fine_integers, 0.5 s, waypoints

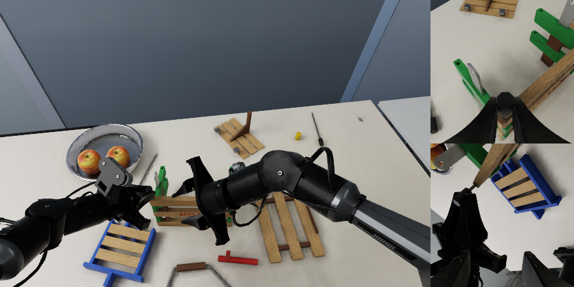R 272 44 239, 22 71 -66, -80 -26 -54, 44. L 348 130 178, 54 -61 -58, -75 -66 1, 14. Camera 0 7 746, 65 -7 -76, -10 -99 0
27169,4420,23852,-19962,11624,2388,4352,34787,13040,17782,22794,-10200,11682,1397

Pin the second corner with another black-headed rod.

27172,4408,23851,-19971,11615,2381,4390,34780,13091,16014,22778,-10384,11684,1194
